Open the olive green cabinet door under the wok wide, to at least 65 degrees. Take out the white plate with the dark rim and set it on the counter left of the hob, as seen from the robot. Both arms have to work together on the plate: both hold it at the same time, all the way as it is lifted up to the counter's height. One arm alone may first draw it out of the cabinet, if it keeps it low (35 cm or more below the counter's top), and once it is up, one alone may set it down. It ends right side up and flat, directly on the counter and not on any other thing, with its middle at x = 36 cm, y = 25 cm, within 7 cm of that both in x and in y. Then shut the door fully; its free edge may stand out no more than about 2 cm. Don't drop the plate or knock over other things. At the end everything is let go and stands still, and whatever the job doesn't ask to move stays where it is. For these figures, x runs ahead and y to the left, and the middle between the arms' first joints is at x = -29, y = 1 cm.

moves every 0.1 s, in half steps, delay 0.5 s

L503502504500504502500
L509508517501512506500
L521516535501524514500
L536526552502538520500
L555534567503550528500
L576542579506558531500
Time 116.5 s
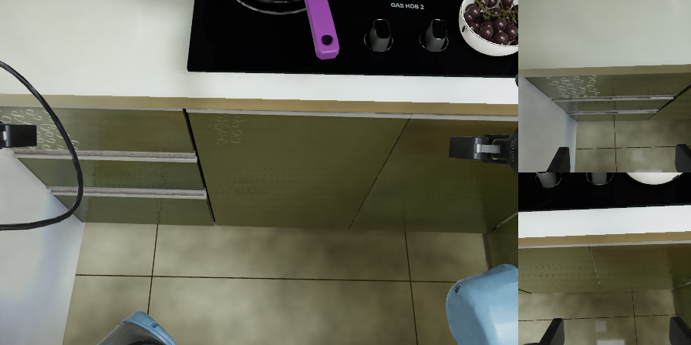C566 R580650326501588548600500496087 L413648329500587549600501498088

L602548585509564535500
L626552584511570537500
L651556575515574538500
L670556561517574537500
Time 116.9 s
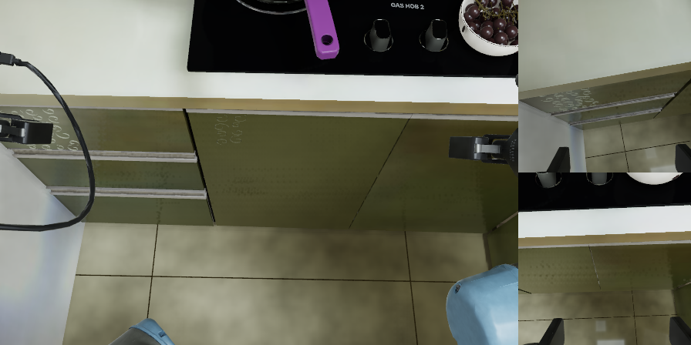C566 R580650326501588548600500496087 L419652337500587550597512478088

L685556542521572537500
L691554521521568535500
L689552501522564530500
L680546482521558526500
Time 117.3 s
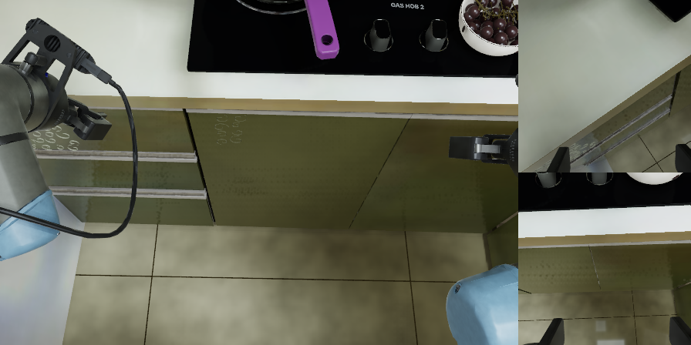C566 R580650326501588548600500496087 L440661352503583555574535442088

L659540470521552523500
L632532465517542517500
L598524467512530512500
L561514478507518507500
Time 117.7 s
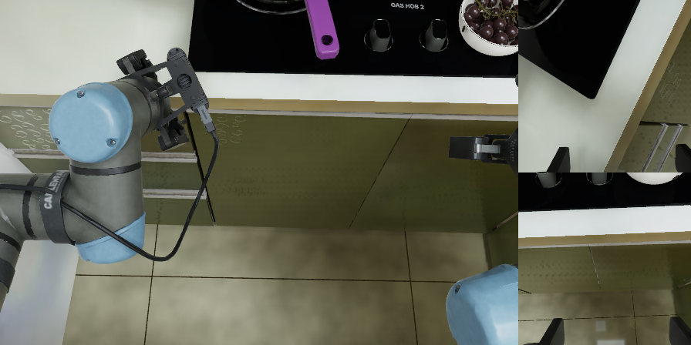C566 R580651326501588548600500496087 L474671358512577563533556424088

L526508489505508503500
L506502497
hold
hold
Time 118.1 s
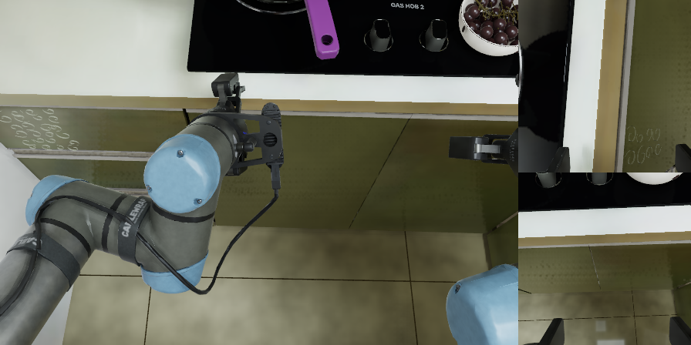C566 R580651326501588548600500496087 L499677352521571567505567426088

hold
L501504504509498502460
L501510506517496503460
L500520510529494505460
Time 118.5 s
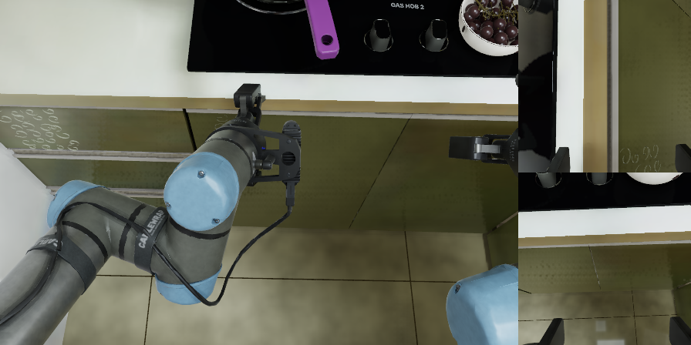C566 R580651326501588548600500496087 L502678351523570567502569427088

L500524510535492503460
L500526512538490505462
L500524510535490503474
L500518508525494503487
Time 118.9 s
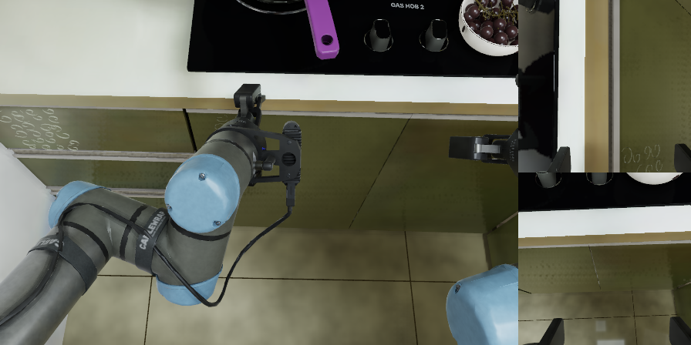C566 R580651326501588548600500496087 L502678351521567571501572431071

L499518506523496504500
L501514508523496504500
L500518508525494503500
L501512506516496501500
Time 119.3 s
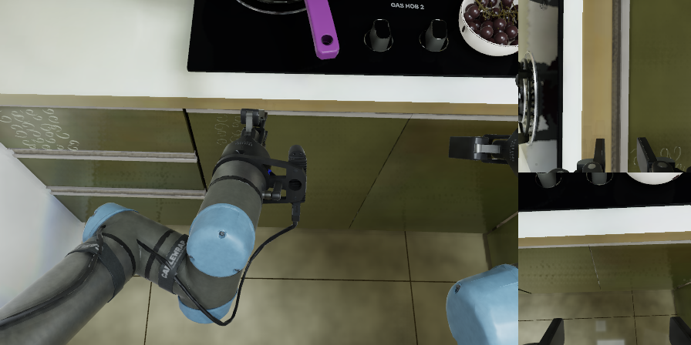C566 R580651326501588548600500496087 L502683354515548586503587451018

L499512504514496501500
L501510504515496503500
L499514504519496503500
L501512506517496503500
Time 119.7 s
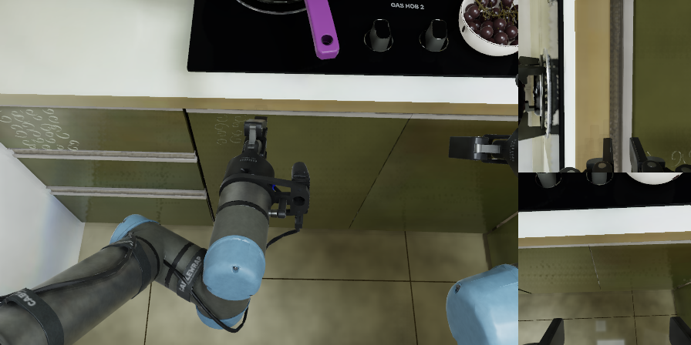C566 R580651326501588548600500496087 L502685355511535593503593464018

L501510506514496501500
L501508504513496502500
L501506504513498502500
L501506504511498502500
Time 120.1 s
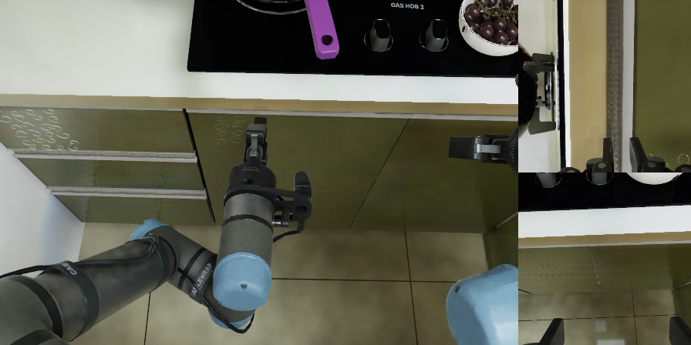C566 R580651326501588548600500496087 L502687356509527596502596472018

L501506504511498502500
L500506502508498500500
L501506504508498500500
L501504504508498500500
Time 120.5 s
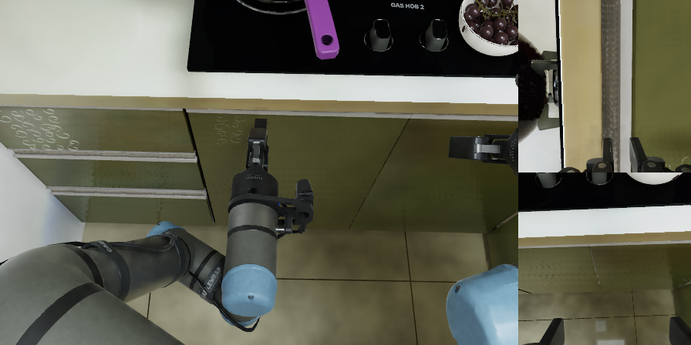C566 R580651326501588548600500496087 L502688356507519598502598481018

L501504504508498500500
L500504502508498500500
L500506502506498501500
L500506502508498500500
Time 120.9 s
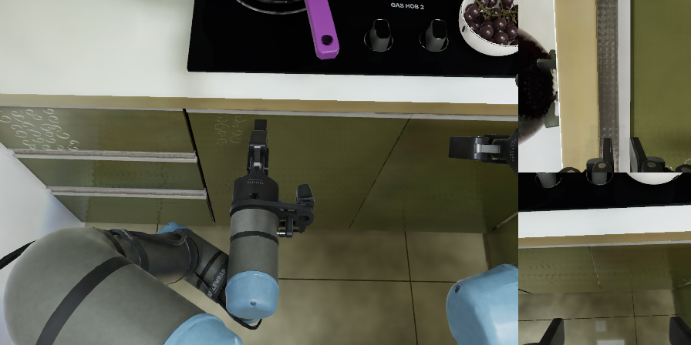C566 R580651326501588548600500496087 L502689357505513599501599487018

L500506502508498500500
L501504504508498500500
L501504504506498501500
L501504504506498501500
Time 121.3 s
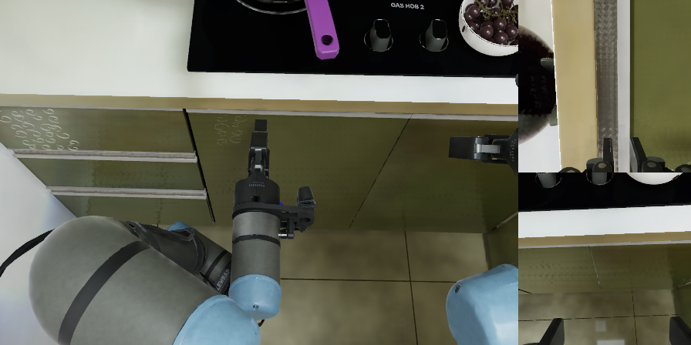C566 R580651326501588548600500496087 L502690357504508600501600492018

L502504502
hold
hold
hold
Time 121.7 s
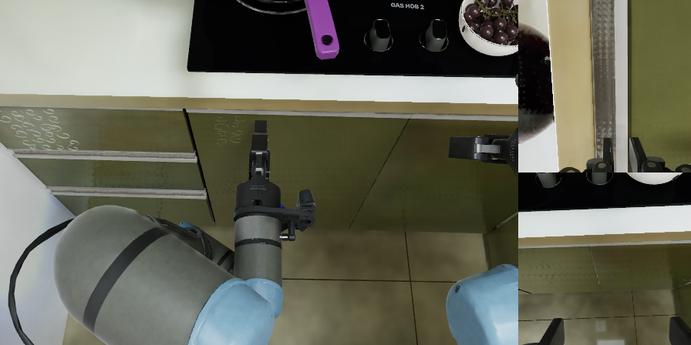C566 R580651326501588548600500496087 L502691358503504600500600496018

hold
L499502506
L500502510
L500504512
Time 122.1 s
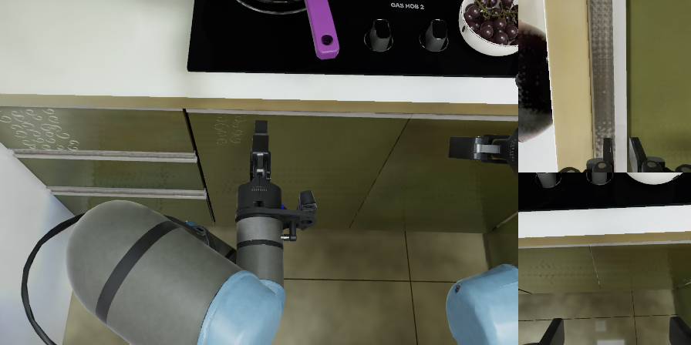C566 R580651326501588548600500496087 L502691358502502600500600498018

L500502512
L500502512
L498500511
L500500508
L500500508
L500500510
L500502508
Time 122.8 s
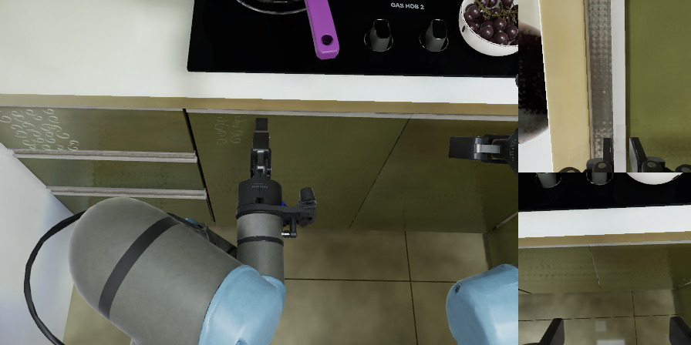C566 R580651326501588548600500496087 L502692360502502600500600498018

L500502508
L499502506
L500500508
L499500506
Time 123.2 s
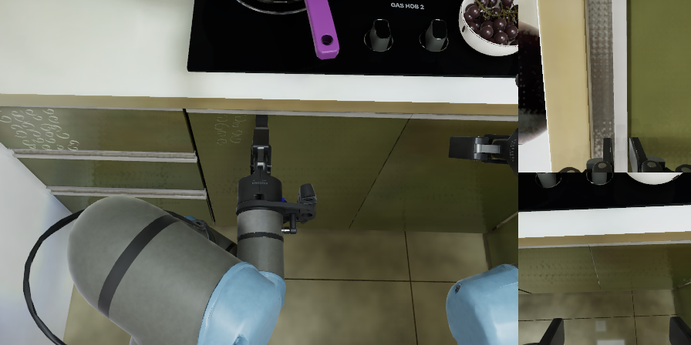C566 R580651326501588548600500496087 L502692361502502600500600498018

L499500506
L499502504
L499502506
L499500506
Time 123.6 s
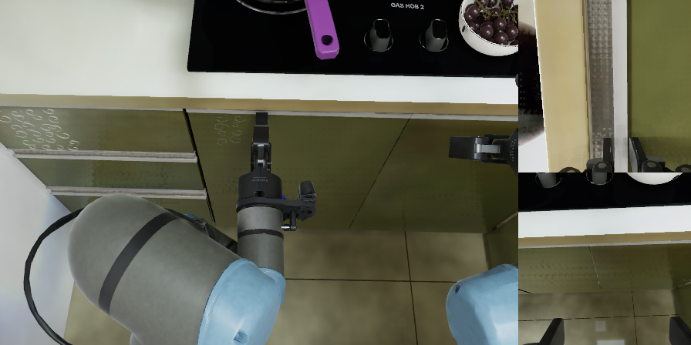C566 R580651326501588548600500496087 L502692362502502600500600498018

L499500506
L499500506
L499500506
L499500506
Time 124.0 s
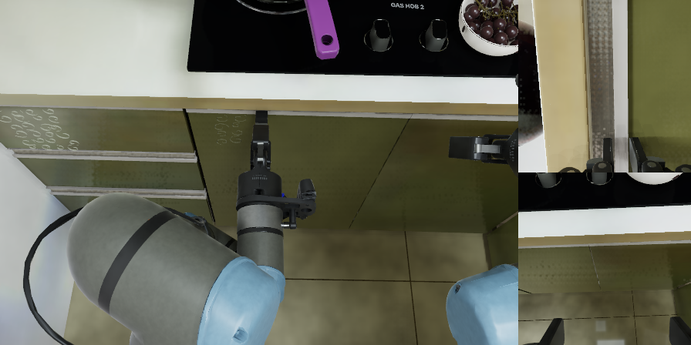C566 R580651326501588548600500496087 L502692363502502600500600498018

hold
hold
hold
hold
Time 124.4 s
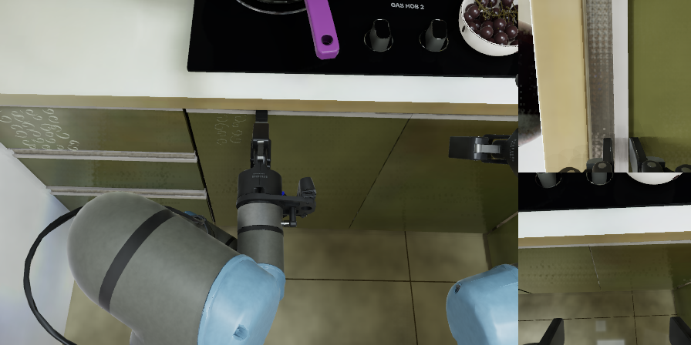C566 R580651326501588548600500496087 L502692364502502600500600498018

L500500500500500500482
L500500500500500500482
L500500500500500500484
L500498500500500500488
L500498500500500500488
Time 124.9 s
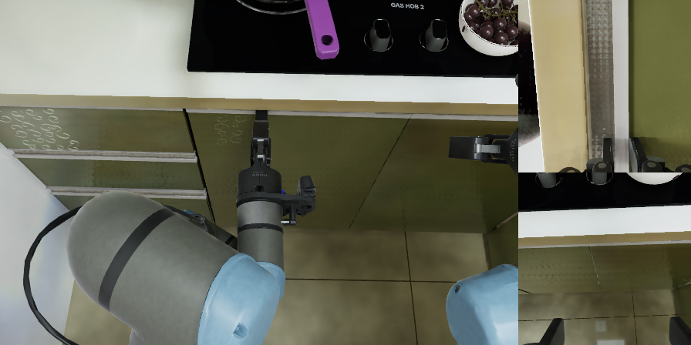C566 R580651326501588548600500496087 L502692365502502600500600498018

L500500500500500500488
hold
hold
hold
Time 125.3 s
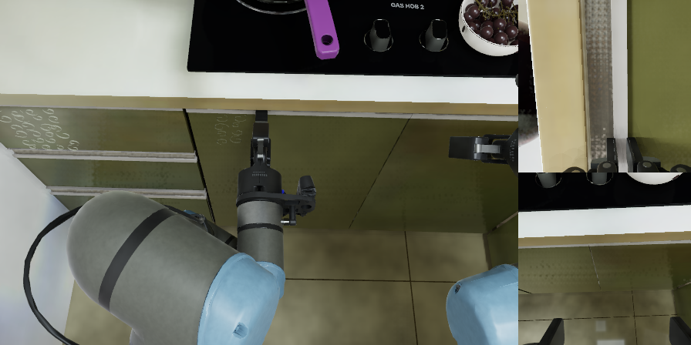C566 R580651326501588548600500496087 L502692365502502600500600498012

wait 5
R498502502500500500460 L500498498502502500490
R496502503500500502460 L501498496502504500490
R491506506498500502460 L500498490500510500490
R489508508498500502460 L499498486500512500490
R484510511497500505475 L498498480500516500490
R482510512499500504483 L498498478502516500490
R480512512497500507495 L497498472500522500490
R480512514 L494498471500524500490
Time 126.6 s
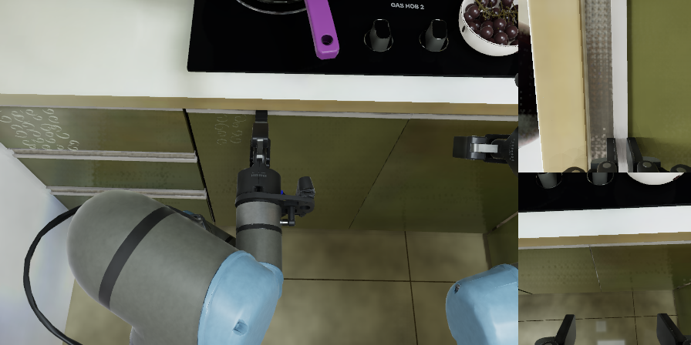C566 R579651326501588548600501496055 L502692364504501600500600499012

R480514514497502507500 L494498469500526500490
R480512514 L492498469500524500490
R480512512497502507500 L490498469500524500490
R480512512 L490498469500524500490
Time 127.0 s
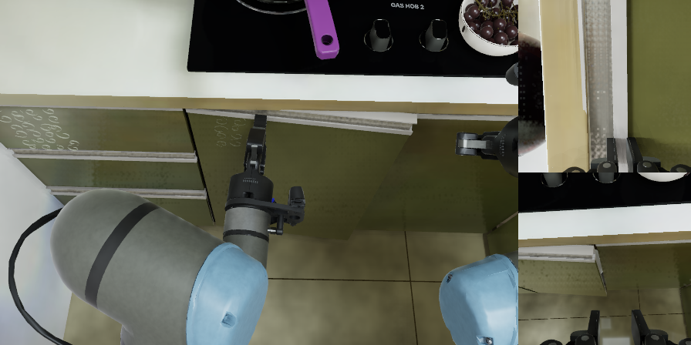C566 R576652328499588547600504496030 L502692361515501599500600499012

R485510509 L494498479500516500490
R489508506498500502500 L492498481500516500490
R489508506 L493500483500514500490
R487510509497500505500 L492498479502518500490
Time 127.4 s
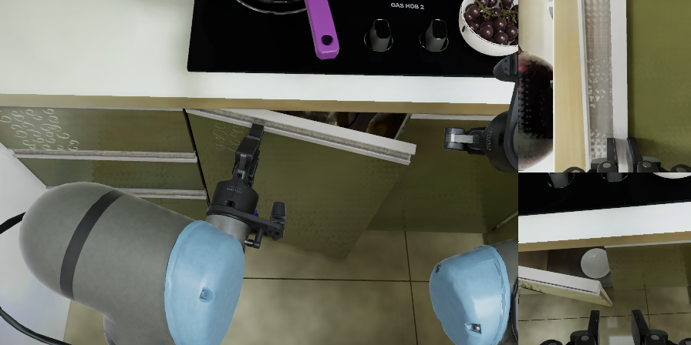C566 R573654330496589546600507495030 L501692355530502595499600498012

R487508509 L493498483502514500490
R489508506 L493498483500514500490
R489504506500500502500 L493498483500512500490
R491506506 L493498485500512500490
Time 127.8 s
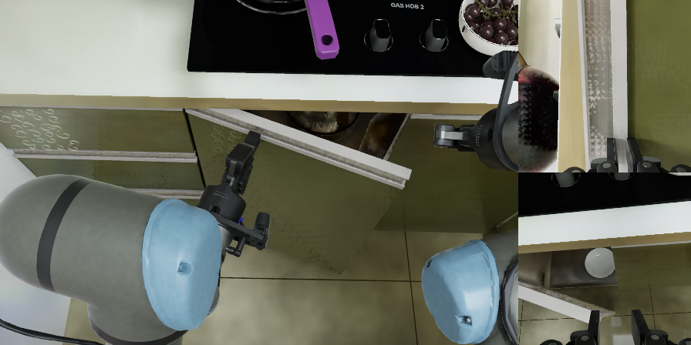C566 R571656331494589545599509495030 L499692351541502591499600498012

R495504505498500502500 L496498491502508500490
R494504503 L496498491500508500490
R494504503498500502500 L494498491500508500490
R493504503 L494498489500508500490
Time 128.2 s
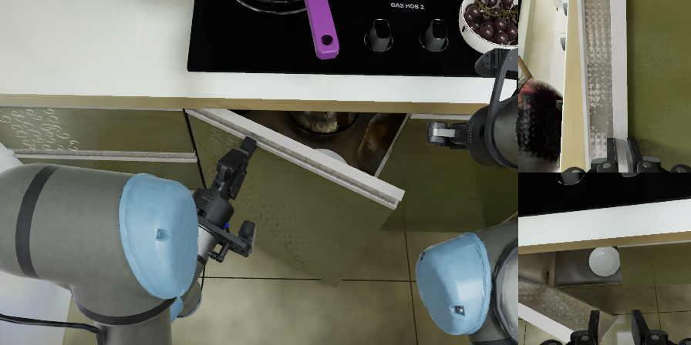C566 R568657333493590544599511495030 L498692349549502587499600498012

R493504503 L494498491502508500490
R494504503498500502500 L497498493502506500490
R494504503 L497498493500506500490
R496504503 L497498493500504500490
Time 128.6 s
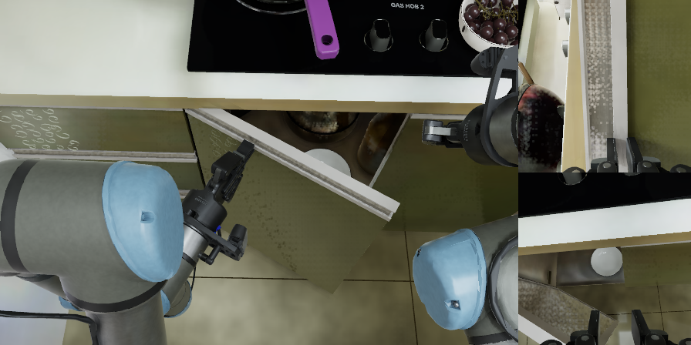C566 R567658333492590543599511495030 L497692347553502585499600498012

R496502503 L497498493
R498502502 L497498494502504500490
R496504503 L497498494500506500490
R496502503 L497498494500506500490
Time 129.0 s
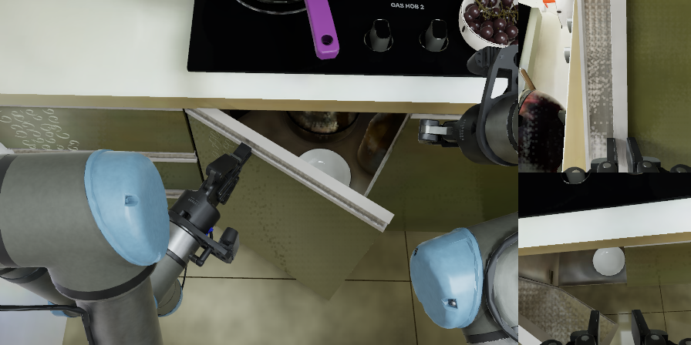C566 R566659333491590543599513495030 L496692346557502582499600499012

R496504503 L497498494
R498502502498500502500 L497498494502504500490
R496502503 L497498494
R496502503 L497498493502506500490
